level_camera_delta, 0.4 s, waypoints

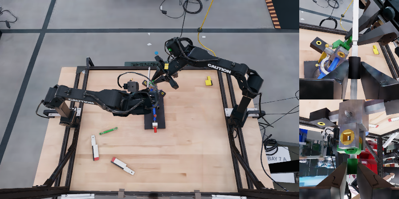R 7 769 436, -78 50 -37, 43 1 -90, 12. L -26 740 369, 45 55 70, 88 -42 -23, 14. Camera 1023, -2 92 40, 100 2 0

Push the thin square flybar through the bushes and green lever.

R500507500500500501488 L500500500500500500486
